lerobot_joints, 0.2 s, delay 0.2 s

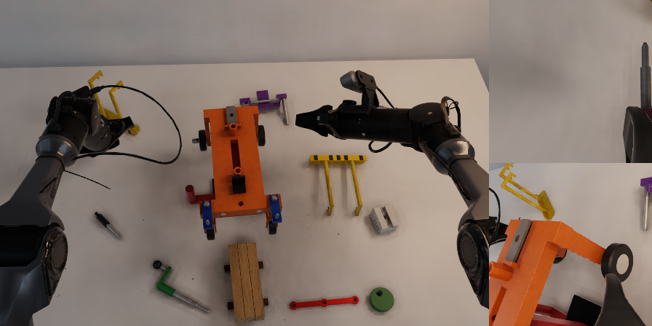R joints 3 123 -95 77 54 -52, 529 -109 148, 43 77 -47, 38 -62 -68, 31. L joints -5 129 -110 6 51 -31, 549 297 57, 38 7 -92, 43 -90 11, 12. Camera 15 26 813, 54 -2 -84, -3 -100 0
{"right_j1.pos": 3.0, "right_j2.pos": 122.7, "right_j3.pos": -94.9, "right_j4.pos": 76.8, "right_j5.pos": 53.5, "right_j6.pos": -52.3, "right_grip.pos": 31, "left_j1.pos": -4.9, "left_j2.pos": 129.1, "left_j3.pos": -110.2, "left_j4.pos": 6.0, "left_j5.pos": 51.1, "left_j6.pos": -30.7, "left_grip.pos": 12}

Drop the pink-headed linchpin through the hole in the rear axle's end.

{"right_j1.pos": 3.0, "right_j2.pos": 122.7, "right_j3.pos": -94.9, "right_j4.pos": 76.8, "right_j5.pos": 53.5, "right_j6.pos": -52.3, "right_grip.pos": 31, "left_j1.pos": -3.3, "left_j2.pos": 123.3, "left_j3.pos": -106.9, "left_j4.pos": -7.4, "left_j5.pos": 53.2, "left_j6.pos": -39.9, "left_grip.pos": 0}
